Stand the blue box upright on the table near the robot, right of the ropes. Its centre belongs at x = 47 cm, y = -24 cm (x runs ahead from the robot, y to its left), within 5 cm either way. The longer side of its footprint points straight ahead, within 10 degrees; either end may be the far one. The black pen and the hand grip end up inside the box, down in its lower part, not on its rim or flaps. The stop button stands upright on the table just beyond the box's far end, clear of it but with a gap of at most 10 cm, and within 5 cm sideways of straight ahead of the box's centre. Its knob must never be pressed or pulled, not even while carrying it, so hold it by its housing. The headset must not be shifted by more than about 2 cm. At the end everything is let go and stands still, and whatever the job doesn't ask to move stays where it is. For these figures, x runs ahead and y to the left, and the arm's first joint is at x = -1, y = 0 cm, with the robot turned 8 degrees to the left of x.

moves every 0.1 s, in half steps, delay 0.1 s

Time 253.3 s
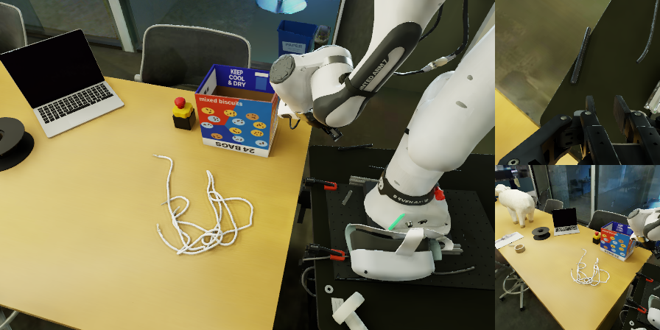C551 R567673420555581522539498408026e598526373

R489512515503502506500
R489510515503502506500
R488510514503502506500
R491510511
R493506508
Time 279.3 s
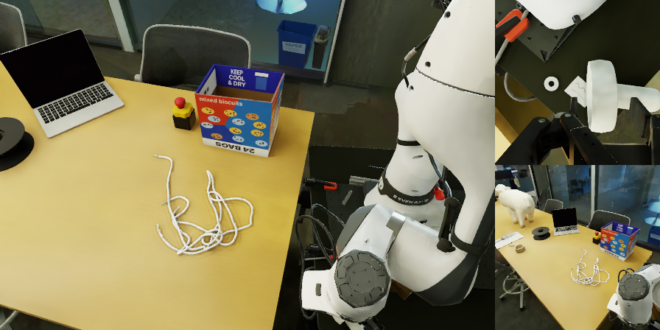C551 R558687302523596516559499419057e580530353

R497496501
R497496501
R497496501
R497496501
R497496501
R497496501
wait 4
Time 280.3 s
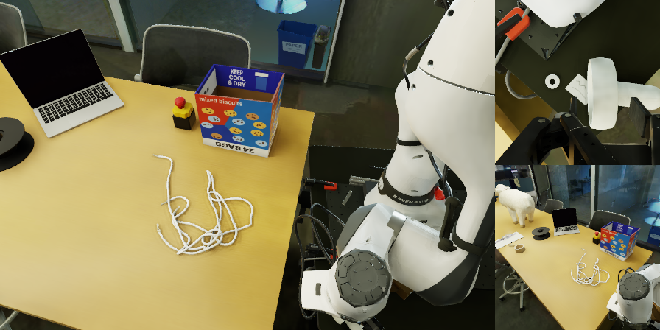C551 R557687302522596516559500419057e580530353

hold
R503500502501498498460
R503500502501498498460
R503500502501498498460
R502500501501500498460
R501500503501500498468
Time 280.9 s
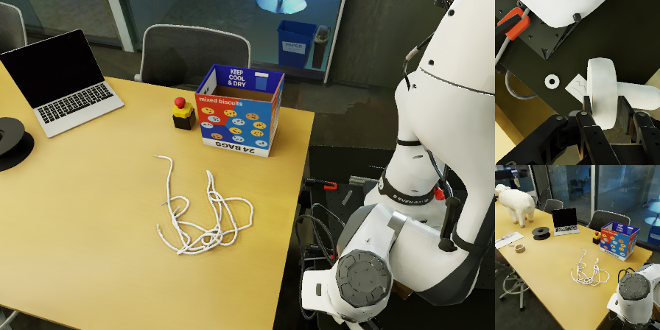C551 R557687302522596516559500420025e580530353

R502500501500500500476
R500500500500500500476
R500500500500500500476
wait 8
R495474497
R490448494
R461406501500496500490
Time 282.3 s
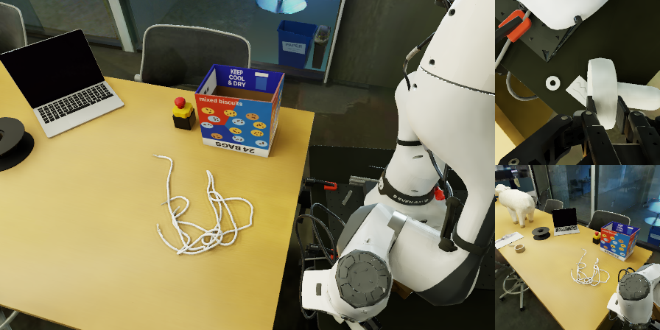C551 R557685302523596517559500419025e584529354

R434374506497492501490
R397368527495486504490
R372374547493484505490
R361390564494482503490
R357402571493482501490
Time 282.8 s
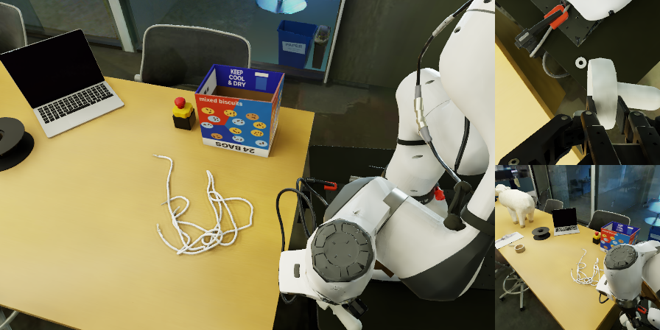C551 R540664307520596517565501424025e596527358

R360412581496480500490
R362416590496478500490
R375424606496476500490
R386428620495476502490
R404436637496474502490
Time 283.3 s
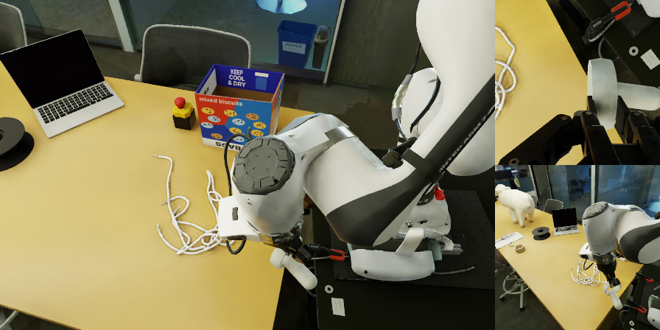C551 R514647328517597517574499433025e599526363

R418442649496474502490
R439450661496476502490
R452458666496476502490
R465466671498476503490
R474472676498476503490
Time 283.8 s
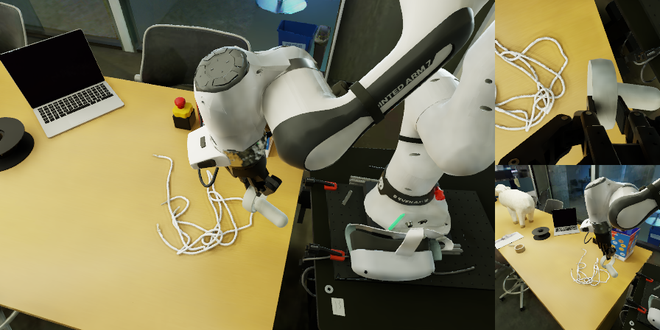C551 R503639356514598516582498442025e602526366

R480478677498476503490
R483480676498476503490
R481482675497476505490
R477482675497476505490
R470480674496476507490
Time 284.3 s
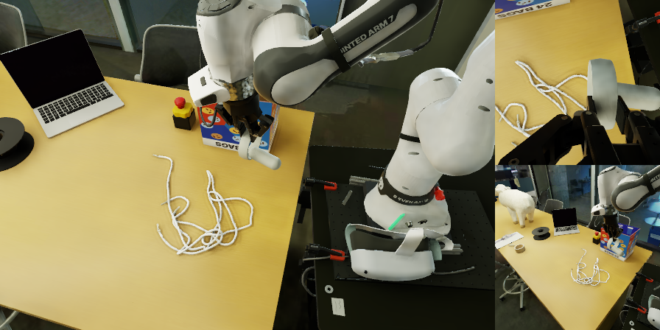C551 R501635390512598516588497452025e604526369

R464478677496476507490
R459478679496476507490
R455482681499476506490
R450488686500476504490
R449490687501476503490
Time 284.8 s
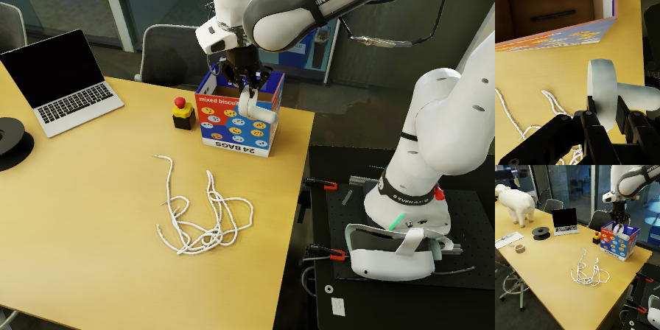C551 R499629425507599514594499465025e601526374

R447492684501476503490
R448494677501478503490
R449496655499480502490
R449498634498482503490
R451502603498486503490
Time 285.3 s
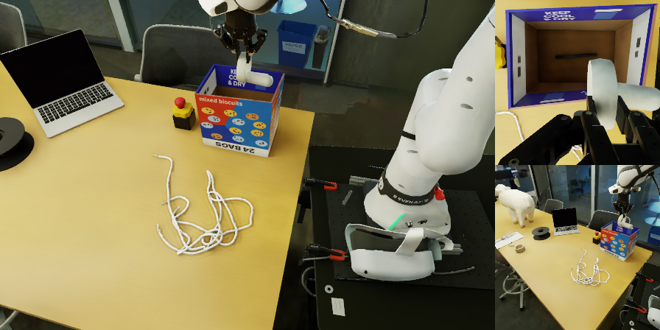C551 R497625452505599514597499474025e592527379

R456504581499488502490
R462506552499492502490
R468508532499494502490
R473508519
R476508514
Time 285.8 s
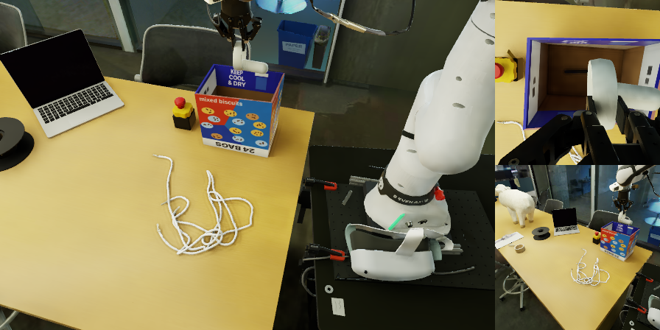C551 R494625460504599515598499478025e585528383

R479508513
R480508511
R481508512
R487506511
R491504508
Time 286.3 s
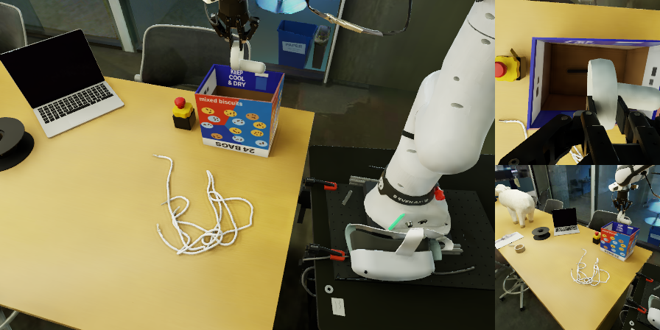C551 R492626462504599514598499479025e583529383

R494502503
hold
hold
hold
R502498497
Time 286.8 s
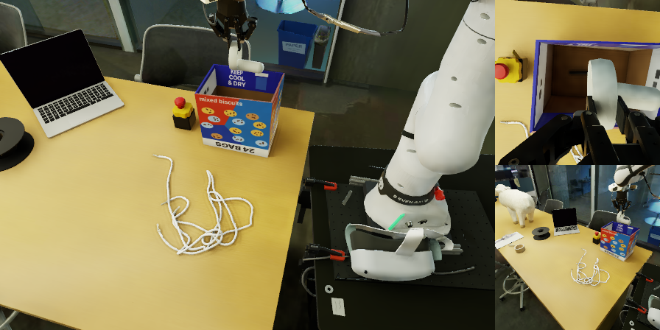C551 R491626462503599514598499479025e582529384

R502498497
R502498497
R502498497
R502500497
R504500498
R504500498
R504500498
R504500498
R503500495
R503500495
R503500495
R504500498
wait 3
